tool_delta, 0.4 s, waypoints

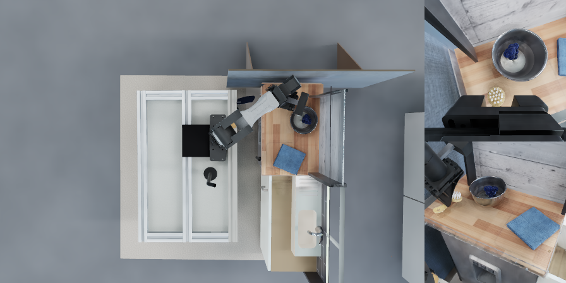R 242 1952 111, 38 92 -12, -33 2 -94, 13. Camera 1983, -2 100 -3, 100 2 0

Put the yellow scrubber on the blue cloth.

R508503443501501501487
